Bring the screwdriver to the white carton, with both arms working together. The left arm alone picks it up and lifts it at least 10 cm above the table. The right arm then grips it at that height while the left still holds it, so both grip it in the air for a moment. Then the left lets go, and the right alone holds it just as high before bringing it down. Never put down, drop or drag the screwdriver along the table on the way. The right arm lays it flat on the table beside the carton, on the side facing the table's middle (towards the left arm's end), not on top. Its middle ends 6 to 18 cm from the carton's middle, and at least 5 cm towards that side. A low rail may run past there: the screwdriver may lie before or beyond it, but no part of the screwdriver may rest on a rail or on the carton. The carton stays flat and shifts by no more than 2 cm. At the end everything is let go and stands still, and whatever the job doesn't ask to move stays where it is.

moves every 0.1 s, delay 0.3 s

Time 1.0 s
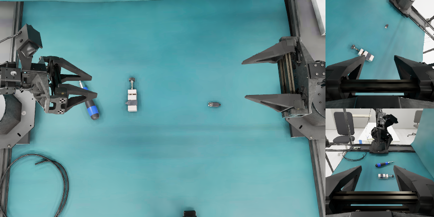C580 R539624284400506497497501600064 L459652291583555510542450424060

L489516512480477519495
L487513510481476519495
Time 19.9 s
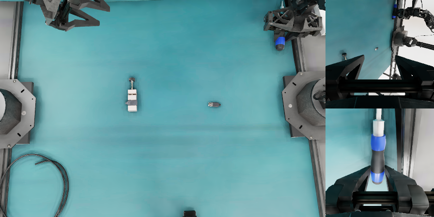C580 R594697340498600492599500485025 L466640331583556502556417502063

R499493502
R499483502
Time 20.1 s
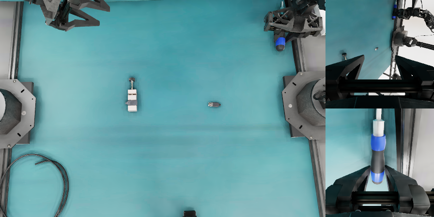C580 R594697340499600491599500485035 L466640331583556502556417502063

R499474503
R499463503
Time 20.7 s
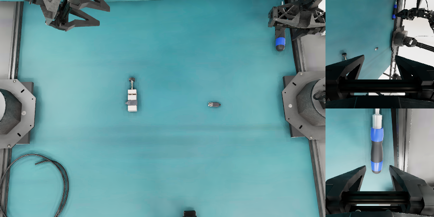C580 R594688339499600490599500485046 L466640331583556502556417502063

R498477504
R499486504
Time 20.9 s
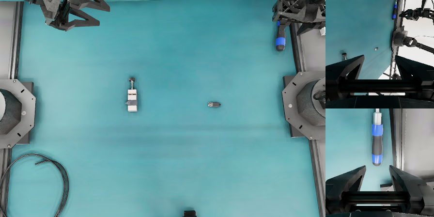C580 R594681339499600491599500485046 L466640331583556502556417502063

R499491504
R498495504
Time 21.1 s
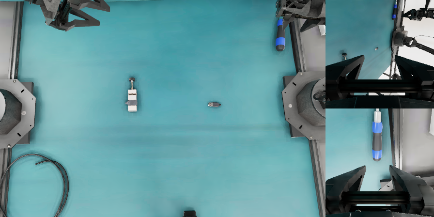C580 R594677339499600491599500485046 L466640331583556502556417502063

R498496504
R498496505
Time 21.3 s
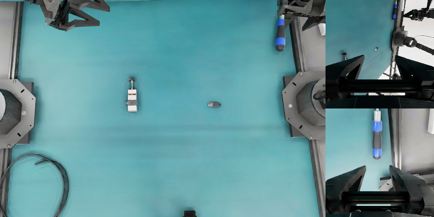C580 R594675339499600490599500485046 L466640331583556502556417502063

R498496505
R498496504
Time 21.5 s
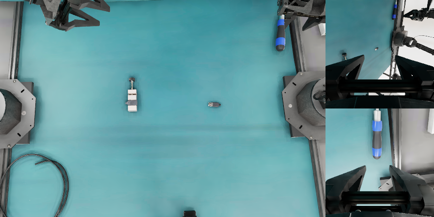C580 R594675339499600491599500485046 L466640331583556502556417502063

R499498502
hold
hold
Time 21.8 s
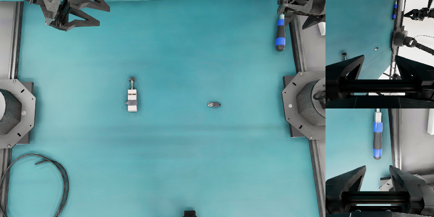C580 R594674340499600491599500485046 L466640331583556502556417502063

hold
hold
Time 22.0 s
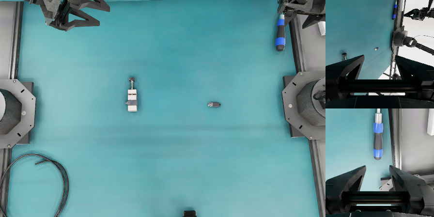C580 R594674340499600492599500485046 L466640331583556502556417502063

hold
hold
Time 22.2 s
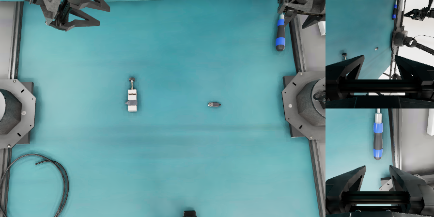C580 R594674340499600492599500485046 L466640331583556502556417502063

hold
hold
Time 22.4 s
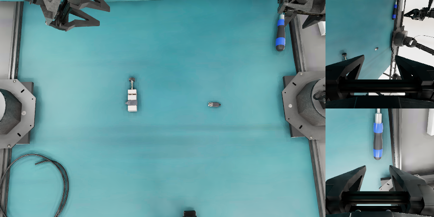C580 R594674340499600492599500485046 L466640331583556502556417502063

hold
hold
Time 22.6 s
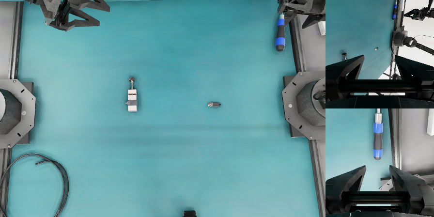C580 R594674340499600492599500485046 L466640331583556502556417502063

hold
hold
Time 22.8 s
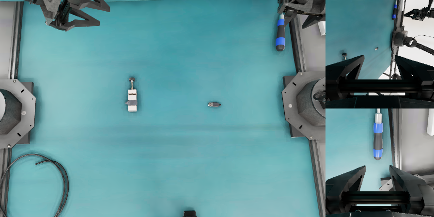C580 R594674340499600492599500485046 L466640331583556502556417502063

hold
hold
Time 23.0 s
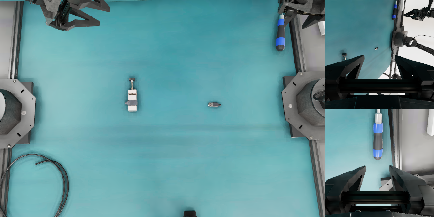C580 R594674340499600492599500485046 L466640331583556502556417502063

done
